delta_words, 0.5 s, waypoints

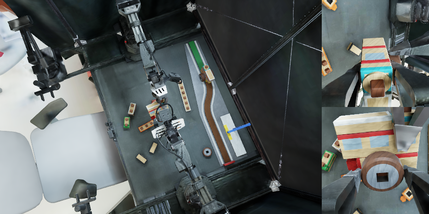R 12 1096 169, -29 71 64, 93 4 37, 51. L 16 1094 223, 30 70 -65, 29 -72 -63, 31. Camera 1349, 1 98 20, 100 -1 0

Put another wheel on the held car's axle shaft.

R right 2 up 1 near 2 close 41 L down 1 away 2 tipaway 1 close 31
